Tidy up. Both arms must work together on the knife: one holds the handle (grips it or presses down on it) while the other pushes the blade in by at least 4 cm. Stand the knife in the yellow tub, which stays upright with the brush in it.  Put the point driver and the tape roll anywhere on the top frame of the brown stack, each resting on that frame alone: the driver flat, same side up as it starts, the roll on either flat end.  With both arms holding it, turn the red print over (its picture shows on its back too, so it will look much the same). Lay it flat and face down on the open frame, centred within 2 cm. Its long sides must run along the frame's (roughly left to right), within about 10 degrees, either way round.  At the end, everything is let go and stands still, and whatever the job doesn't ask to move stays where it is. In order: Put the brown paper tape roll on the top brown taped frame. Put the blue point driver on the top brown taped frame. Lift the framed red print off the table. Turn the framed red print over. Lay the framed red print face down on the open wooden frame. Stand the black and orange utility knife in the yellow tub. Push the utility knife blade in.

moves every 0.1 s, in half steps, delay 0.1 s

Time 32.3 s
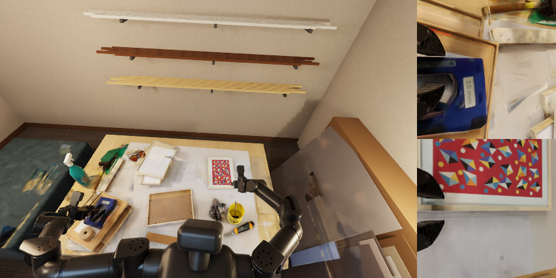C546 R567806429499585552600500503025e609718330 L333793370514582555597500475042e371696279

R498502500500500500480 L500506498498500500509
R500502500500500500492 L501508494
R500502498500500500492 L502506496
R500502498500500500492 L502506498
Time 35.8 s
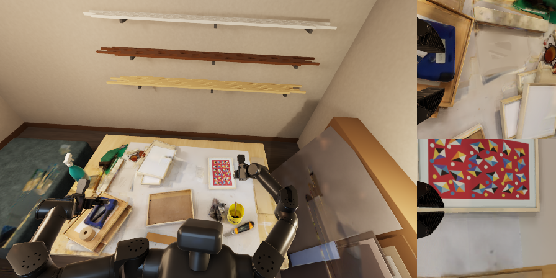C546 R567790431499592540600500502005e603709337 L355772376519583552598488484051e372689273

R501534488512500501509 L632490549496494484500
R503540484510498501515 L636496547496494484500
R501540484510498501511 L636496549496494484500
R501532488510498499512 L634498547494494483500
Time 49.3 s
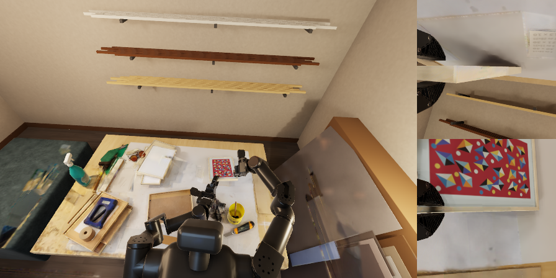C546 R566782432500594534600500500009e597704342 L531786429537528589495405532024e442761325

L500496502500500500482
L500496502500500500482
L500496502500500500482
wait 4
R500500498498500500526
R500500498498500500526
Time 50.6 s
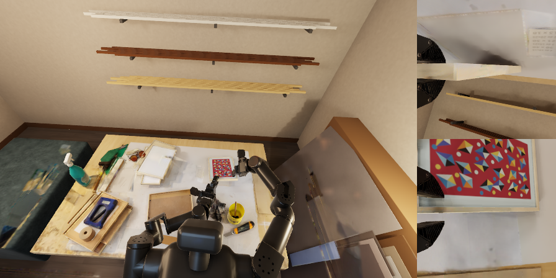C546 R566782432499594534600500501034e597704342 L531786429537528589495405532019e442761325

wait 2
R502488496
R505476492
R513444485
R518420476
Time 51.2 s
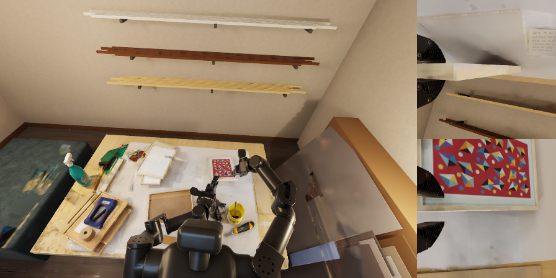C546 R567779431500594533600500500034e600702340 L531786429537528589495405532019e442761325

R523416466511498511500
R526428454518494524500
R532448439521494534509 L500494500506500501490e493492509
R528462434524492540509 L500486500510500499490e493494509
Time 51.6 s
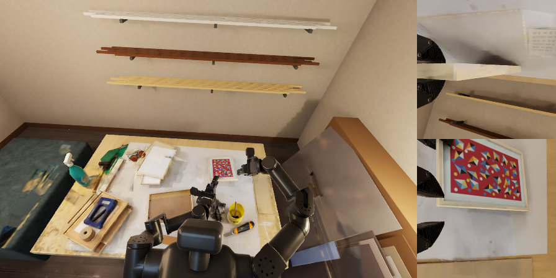C546 R572763423487590541599513503035e614699327 L531786429537527589495405531019e442761325

R531470429526492541512 L500470500522500500490
R531472427526492541508 L500458500530500501490
R527474424526492541510 L491464487528506501490
R525478424525492538507 L484470476524512500490
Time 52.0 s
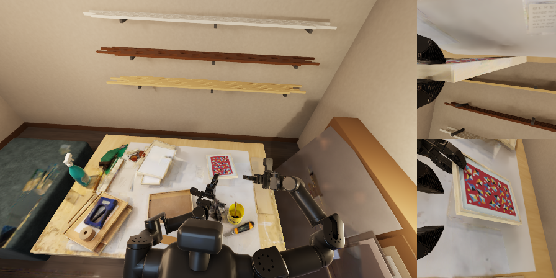C546 R577755410458571556590541516048e631701299 L530778429537512592495401515019e438760326

R515484425523492538510 L458468452518530500490
R509490427523494538507 L442462430512548499490
R502498434505488531505 L421460420510552499490
R497506442490482521500 L417454418510554497490
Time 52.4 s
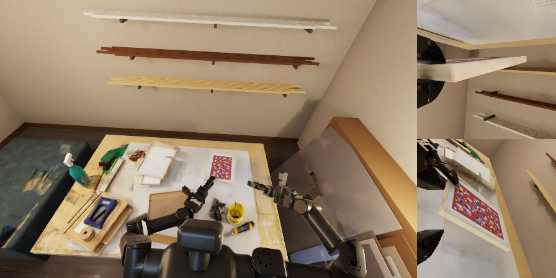C546 R578749396436546562573561530057e635698277 L521772418560502580497400505019e416755322

R494494459486480519500 L419452418510556497490
R492494461484478521500 L417448426512556497490
R487492465484478521500 L414448430512554497490
R487494465484478519500 L412454433510552499490
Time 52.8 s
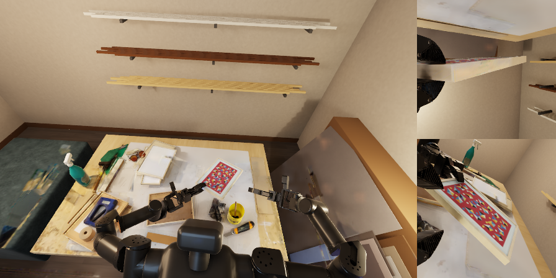C546 R576749385420540545557575533059e635698278 L506763398589496546495400500019e391737317

R481494462484478519500 L422454432510554499490
R479496462484478519500 L434452434510554499490
R477496462484478521500 L451452443508552497490
R477498464484478521500 L468452453509552495490
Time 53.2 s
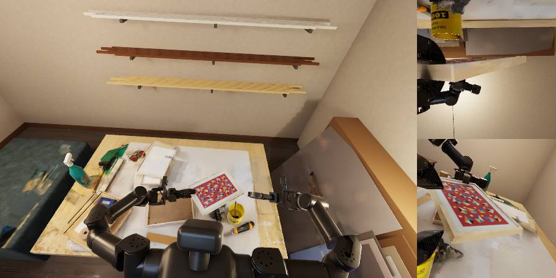C546 R572748376409531526539586532059e634701285 L491756381600494505495400495019e387726320

R475502462484478519500 L486450457509554495490
R474502459484476521500 L493450463509552495490
R474502457482476520500 L500452474509542495490
R474502459482478518500 L506458476506534497490
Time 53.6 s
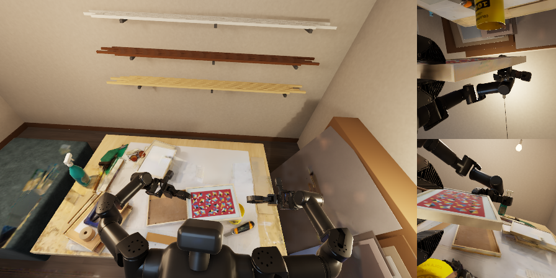C546 R566747367402519506520594527059e633704292 L487748370594494466491401492019e396723333

R476500460484478519500 L504474482502522496490
R476502460484478519500 L505482488500514496490
R481504470487484515500 L505488494498508498490e507478513
R488504479491488509500 L504490498e501478508
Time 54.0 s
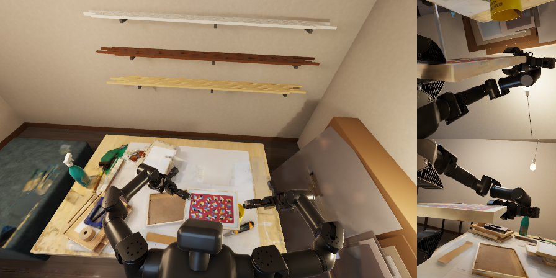C546 R561746358401503488501599517059e631707299 L488745366587495451489401491019e401720339

R495504489496494504500 L502492502
R498502498 L502494502
L502490502
L502490502
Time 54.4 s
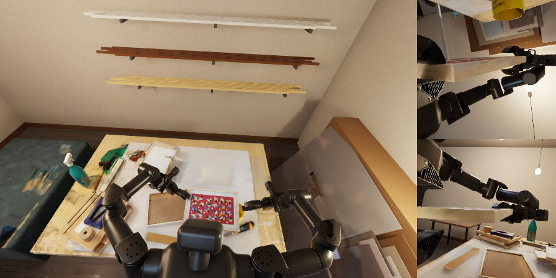C546 R560746357401502485499599515059e630708300 L488744366587495451489401491019e401717340

L500494502
L500496502
hold
hold
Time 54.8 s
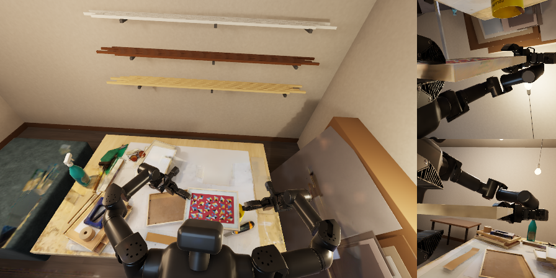C546 R560746357401502485499599515059e630708301 L488744367587493451488401492019e401717340

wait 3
R489498505494496499500
R479494512490492499500
R457492510494492499500
R443494503
R448496495
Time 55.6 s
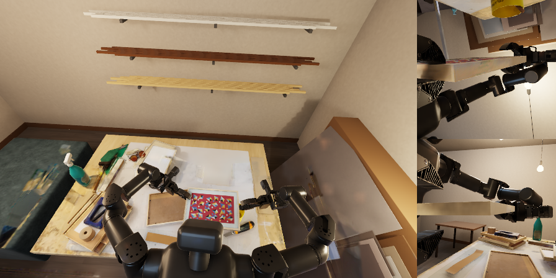C546 R554746358402501482500600510059e628709305 L488744367587493451488401492019e401717340

R459498490
R478500494500500500460
R494500497500500500460
R500500500500500500460
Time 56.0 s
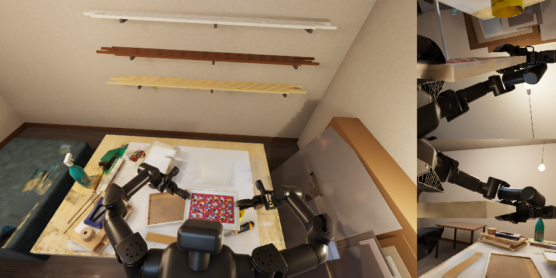C546 R547746357402501481500600509031e628710306 L488744367587493451488401492019e401717340

R500498500500500500469
R500498500500500500480
R500498500500500500481
R500498500500500500481
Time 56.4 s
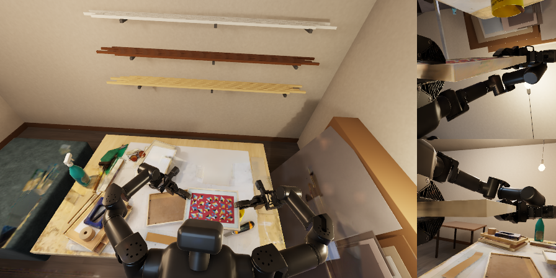C546 R547746357402501481500600509019e628709306 L488743367587493451488401492019e401717339

R500498500500500500481
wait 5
R500500502502500500490 L500500500502498500490
R498496504512498499490 L498498500512498497490
R493492505520498496490 L494496501520500496490
R491486505533498493490 L492492499531500493490
R489484505543498492490 L490490499541498492490
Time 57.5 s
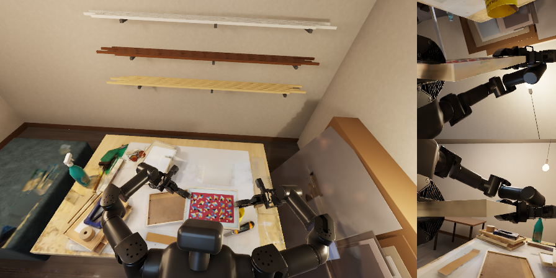C546 R547744358402507481502597523019e629708303 L487743367587498451485404477019e397716337

R487482505549498491490 L486486499549498491490e459482466
R486482505553498491490 L486488499551498491490e457482462
R486480503555498491490 L486486497553498491490
R486482501555498491490 L486486497555498491490
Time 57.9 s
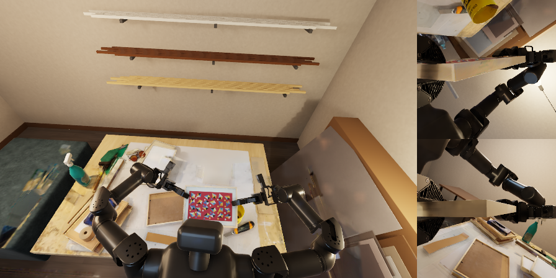C546 R544741359403519484508584554019e632705297 L484740368588508453480417447019e391714331

R486484499555498491490 L486490495555500491490
R486488497553498491490 L486494495553500491490
R486492495553498493490 L487494493553500493490
R485494493553498493490 L487496491553498493490
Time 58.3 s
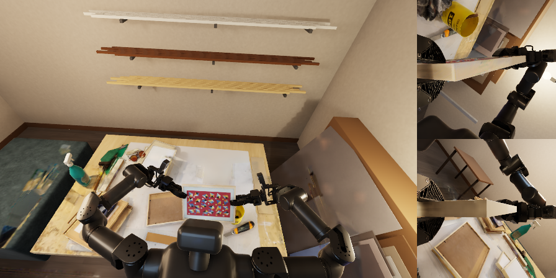C546 R541738360405531495512550586019e634701287 L481738368589522461475452416019e383711321

R487496493553498493490 L487498491553500493490
R487498493553500493490 L487500491551500495490
R487502491553500495490 L489500491551500495490
R487504491553500497490 L489502491553500495490
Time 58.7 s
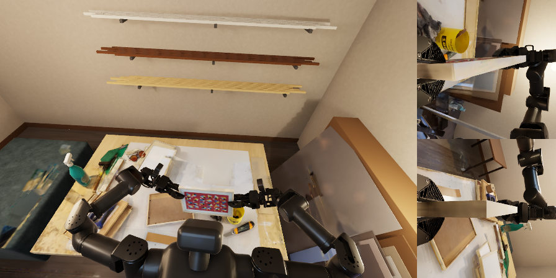C546 R539737360407535507513516598019e635698279 L478737367591531471474485405019e378709312

R487506491553500497490 L487504491553500495490
R487508493551500497490 L487504491551500495490
R487510493551500497490 L489506491551500497490
R487512493553500497490 L489508493553500497490
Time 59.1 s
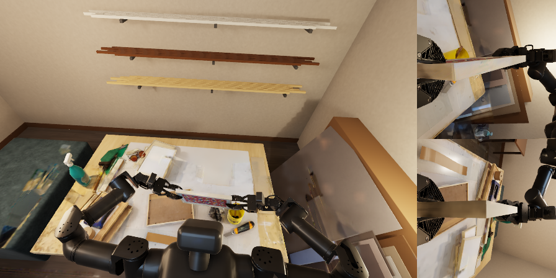C546 R536738359408532523513470594019e635697272 L475736367592537486474530408019e374706303

R487516493550500499490 L489508493553502497490
R487516493550500499490 L489510493551502497490
R486518497550500499490 L488510495551502497490
R486520499550500501490 L486510497551500497490
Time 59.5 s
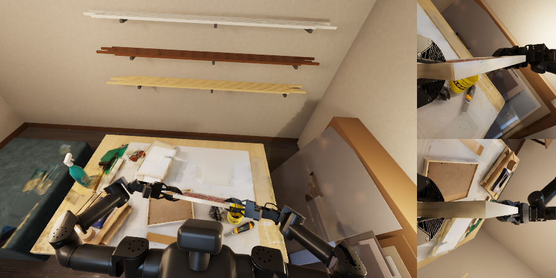C546 R533740359409522535513435575019e635699273 L473737367592538501474565429019e372704297

R486522501552500501490 L486512497550502499490
R486522503550500501490 L488512499550502499490
R487522505550500501490 L488510501552502499490
R485522507552500501490 L486510501550502499490
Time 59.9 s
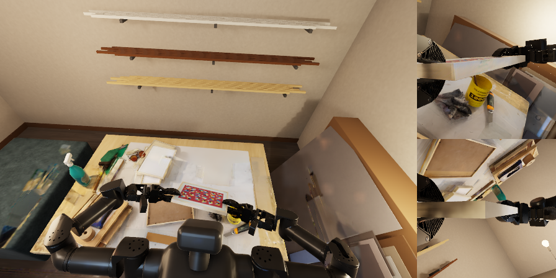C546 R531744361410507542513410542019e635703278 L471739367593534514474588461019e372702294

R485522509548500501490 L486510503546502500490
R487520511542502502490 L487508505544502500490
R489516507532502503490 L491506505534500501490
R491514505524500502490 L494504503524500500490
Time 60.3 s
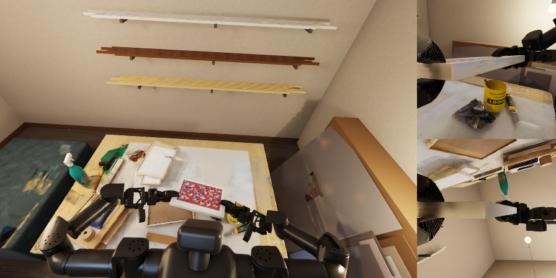C546 R529748363410494543514402514019e634706284 L469741368593529522473596488019e371700291

R496508504514500501490 L496502502514500499490
R496504500 L498500500506500501490
hold
hold
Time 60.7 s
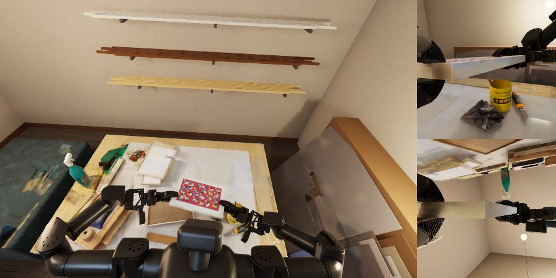C546 R528749364410489543514401505019e634708286 L468741369593528524472596497019e371699289

hold
hold
hold
hold
L500500498500500500540
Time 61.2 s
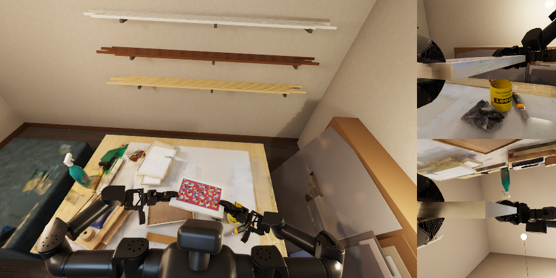C546 R528749364410489543514401505019e634709286 L468741369593527524472596497019e371699289

L500500498500500500540
L500498500500500498540
L498498502500500498540
L498502502500500500529
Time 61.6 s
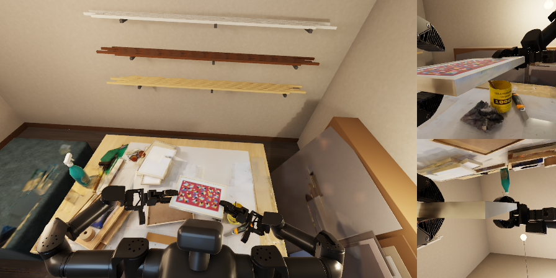C546 R528749363410490543514401506019e634709286 L468741368593527524473596498061e371699289

L498502502500500500518
L500502500500500500507
hold
hold
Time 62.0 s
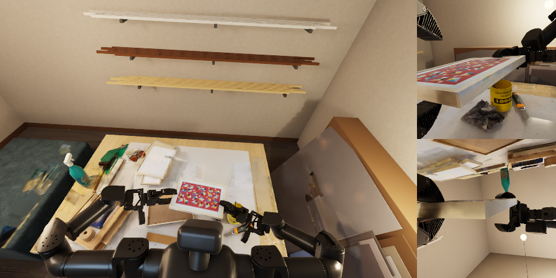C546 R528749363410490543514401506019e634709286 L468741369593527524473596497084e371699289

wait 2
L488494497
L475488492
L437474488
L409464485
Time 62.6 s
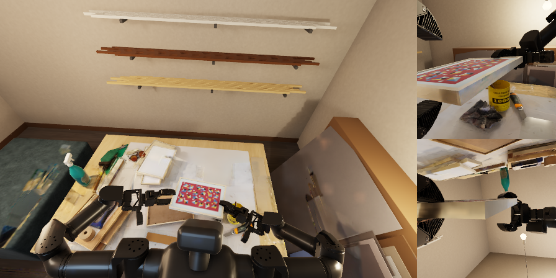C546 R528749363410489543515401506019e633709287 L464740366594527523473596497084e371697287

R489506505502496496490 L412476496494490520487
R477510508503494492490 L432490502486486537487
R446514517503488484490 L446490501486486543475
R423520525506482478490 L450500499482484546481
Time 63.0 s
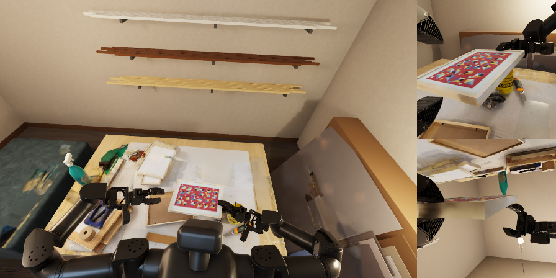C546 R522752365408496538507400505019e631711293 L447735366583548528454588486069e371691279

R396522534508474475490 L458504496482484544475
R382530541509470469490 L462504496484488541483
R377530543511470469490 L474504498489492527486
R381532543511472469490 L484502499492494517492
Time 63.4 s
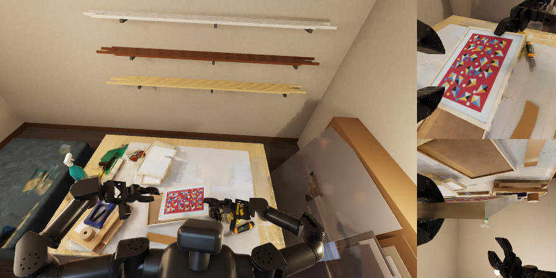C546 R499760372403516519484401499020e622717312 L439735366564572528434570472044e372686276

R396534538506482480490 L492504497495498510500
R410534534503492494490 L498502498
R425546529 L498504496
R429550526 L498504498
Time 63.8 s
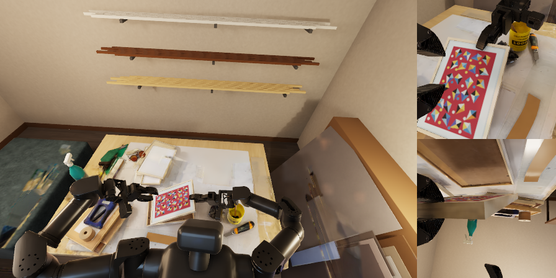C546 R480768379404524511476403494020e608721329 L438735365561575528432567470040e372685276

R450538515 L498504498
R467524509 L498504498
R487512507
R496504504
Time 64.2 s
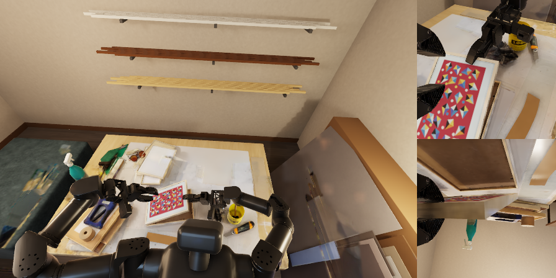C546 R472773381404524511475403495020e601725334 L438736365561575527431567470040e372685276

hold
hold
hold
R500508500
R500516500500502502490
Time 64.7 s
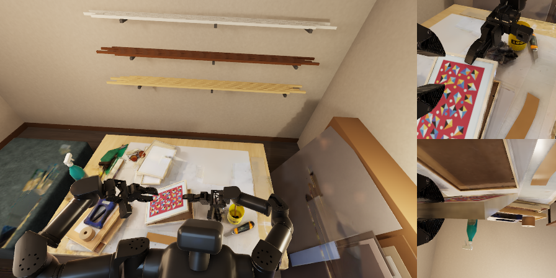C546 R472773382404524512476403495020e600725334 L438736365561575527431566470040e372685276

R500530500500504502490
R500538500500504502490
R506542499501502492490
R510544501502502482490
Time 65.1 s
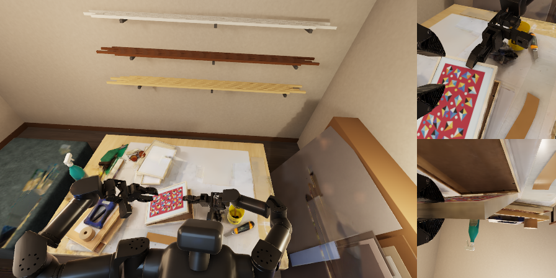C546 R472779382404523514476403495020e599727334 L438736365561575527431566470040e372685276

R514546501502502476490
R514544499500500476490
R512544499502500478514
R512548501502500480512
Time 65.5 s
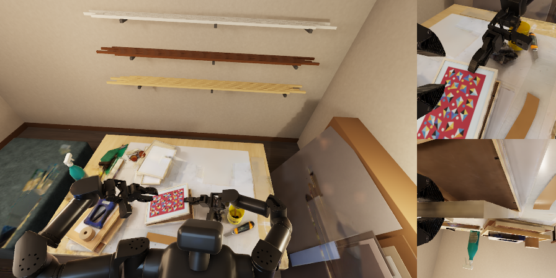C546 R474787382408536515463407494020e599726335 L438736365561575527431566470040e372685276

R506542499502500482517
R504534502502500482511
R502530500504500482510
R502528500504500482506
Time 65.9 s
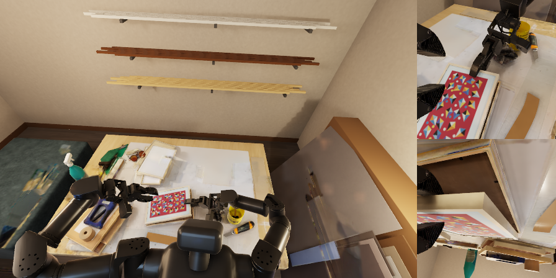C546 R475795382414548516450414493038e598726336 L438736365561575527431566470040e372685276

R510522497502500482505
R518518496501500484500
R530512497501500488500
R542510500501500490500
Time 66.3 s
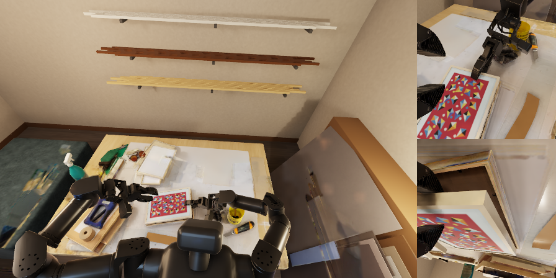C546 R477798381418556516443418492043e598724336 L438736365561575527431566470040e372685276

R546506504503500494500
R544504506
R536504503
R528508501
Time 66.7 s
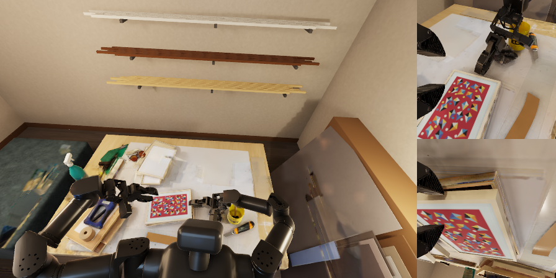C546 R485798383420557517441420491043e602722335 L438736365561575527431566470040e372685276

R516508500
R510508499
R508508499
R508508499
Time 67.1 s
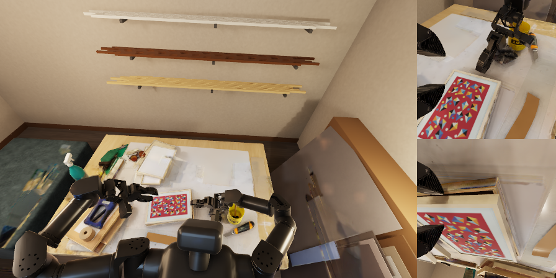C546 R487798383420557517441420491043e603721334 L438736365561575527431566470040e372685276

R506508499
R506508499
R506506501
R504504500
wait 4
R508486499
R514472497
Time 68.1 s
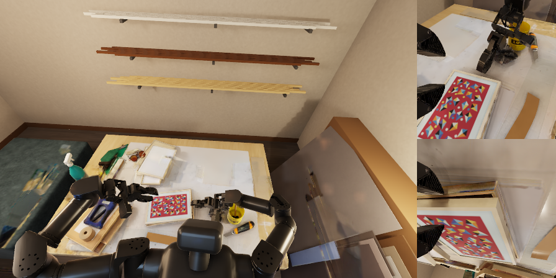C546 R488799382421558517440421491043e605720333 L438736365561575527431566470040e372685276

R529436493
R543408488
R564402482490510495500
R575410471477520488500
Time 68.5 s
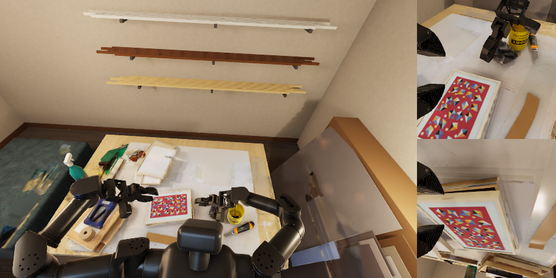C546 R496786380422560517439421495043e612714328 L438736365561575527431566470040e372685276

R582420458469526485500
R589430454467530483500
R593438452465532483500
R593440454465532483500
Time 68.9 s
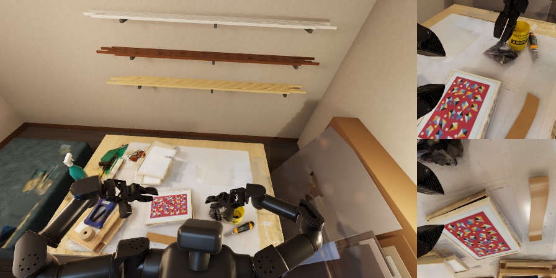C546 R518771370436575514431435532043e625704312 L438736365561575527431566470040e372685276

R594452463466532481500
R597462469466532481500
R609478474469528485500
R620490479473526487500
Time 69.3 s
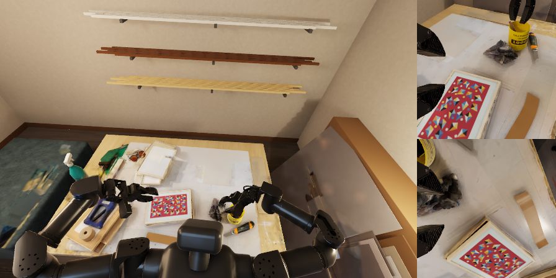C546 R537765363448585507433455559043e631700300 L438736365561575527431566470040e372685276

R628508488475526486507
R627518496475524486507
R627526496475524488508
R629530498475526488505
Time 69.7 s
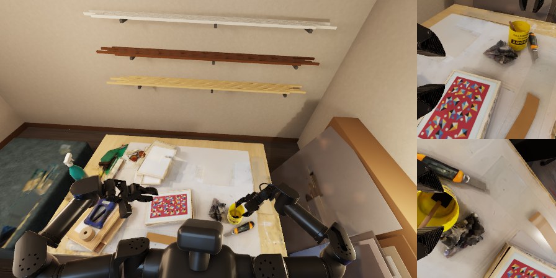C546 R567768360459591497443477579050e634700288 L438736365561575527431566470040e372685276

R623540493471526487507
R617546493471526487505
R577560489479518490500
R541572488488510495500
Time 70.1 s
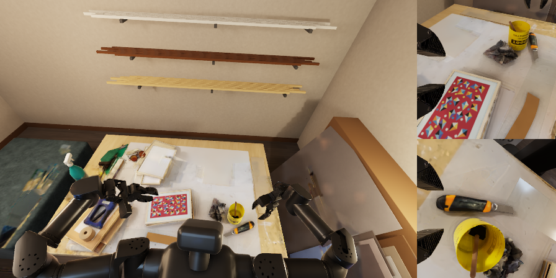C546 R588775358466593487455496589055e634700286 L438736365561575527431566470040e372685276

R505578484494504497500
R488578483
R474576481
R470576481
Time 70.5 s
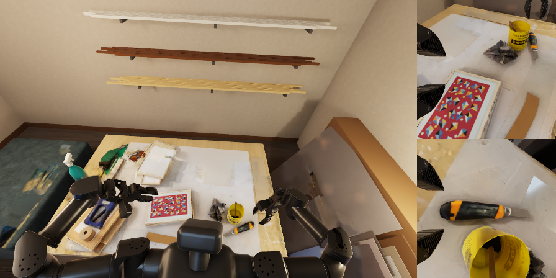C546 R590791356467593486458500591056e634702288 L438736365561575527431566470040e372685276

R473560483
R479544486
R489524493
R494508495
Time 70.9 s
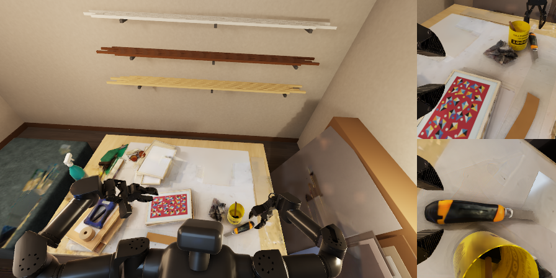C546 R586802354467593484458500591056e633704291 L438736365561575527431566470040e372685276

hold
hold
R494510499500500502508
R492520497500500502508
R489530493500500500506
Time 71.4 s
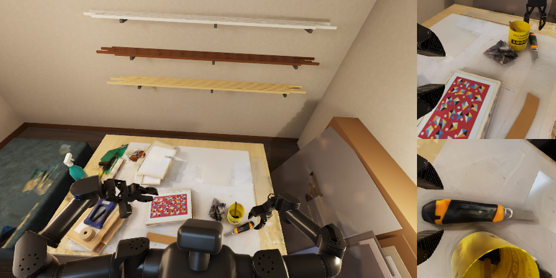C546 R585803354467593485458500591060e633705292 L438736365561575527431566470040e372685276

R487538491
R485534491
R489526493
R496514498498500500460
